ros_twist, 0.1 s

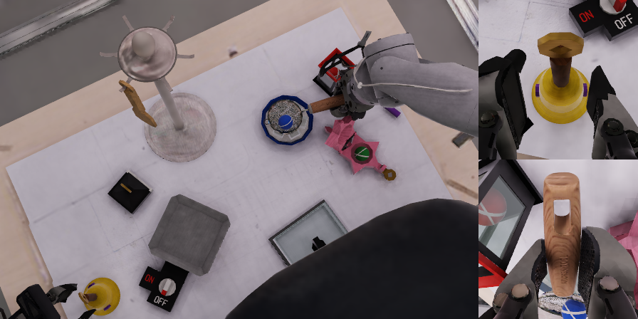R 421 -303 58, 19 9 -98, -97 18 -18, 23. L 292 298 101, 18 -83 -53, -98 -20 -1, 40. Camera 195 35 1134, 19 -10 -98, -45 -89 0

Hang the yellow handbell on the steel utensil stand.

right_twist: {linear: {x: 0.000, y: 0.000, z: 0.000}, angular: {x: 0.00, y: 0.00, z: 0.00}}
right_gripper: {position: 0.008}
left_twist: {linear: {x: 0.007, y: -0.033, z: -0.014}, angular: {x: -0.02, y: -0.02, z: 0.02}}
left_gripper: {position: 0.040}
